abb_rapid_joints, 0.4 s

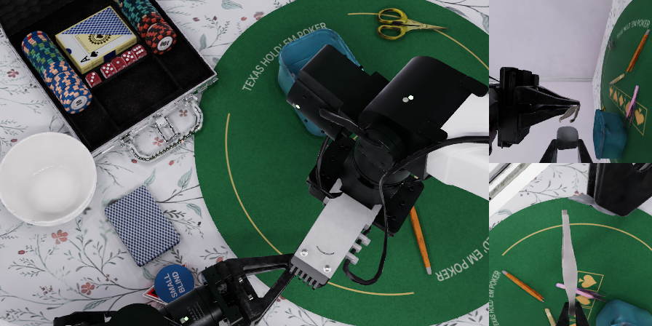R joints 47 103 88 -75 -5 -99, 216 -146 140, -5 5 -100, 56 83 1, 6. L joints -78 119 44 77 -18 90, 155 -79 141, 50 -87 2, 1 -2 -100, 17. Camera -16 6 879, 36 -5 -93, -1 -100 5
T_ROB_R: MoveAbsJ [47.3,103.1,88.3,-74.7,-4.8,-98.8], vmax, fine, tool0;
T_ROB_R: g_MoveTo 5.6;
T_ROB_L: MoveAbsJ [-78.0,119.3,43.6,76.5,-17.5,89.8], vmax, fine, tool0;
T_ROB_L: g_MoveTo 16.7;

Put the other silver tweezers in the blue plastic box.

T_ROB_R: MoveAbsJ [46.3,102.6,87.7,-74.2,-4.1,-99.0], vmax, fine, tool0;
T_ROB_R: g_MoveTo 2.5;
T_ROB_L: MoveAbsJ [-77.9,119.3,43.5,75.4,-17.3,89.7], vmax, fine, tool0;
T_ROB_L: g_MoveTo 15.2;
